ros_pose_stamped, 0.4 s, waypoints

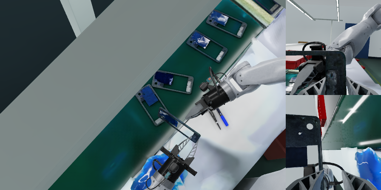R 370 -37 148, 26 94 -20, -15 -17 -97, 20. L 304 23 197, 8 -99 14, -99 -7 8, 22. Camera 331 253 1390, 17 -19 -97, -75 -66 0
right_pose: {position: {x: 0.3702, y: -0.0370, z: 0.1485}, orientation: {x: -0.762, y: 0.141, z: -0.053, w: 0.630}}
right_gripper: {position: 0.0198}
left_pose: {position: {x: 0.3045, y: 0.0230, z: 0.1965}, orientation: {x: 0.498, y: -0.425, z: 0.536, w: 0.533}}
left_gripper: {position: 0.0221}

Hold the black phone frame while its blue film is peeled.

right_pose: {position: {x: 0.3756, y: -0.0161, z: 0.1641}, orientation: {x: -0.696, y: 0.131, z: -0.056, w: 0.704}}
right_gripper: {position: 0.0200}
left_pose: {position: {x: 0.2969, y: 0.0234, z: 0.2115}, orientation: {x: 0.473, y: -0.386, z: 0.563, w: 0.556}}
left_gripper: {position: 0.0000}
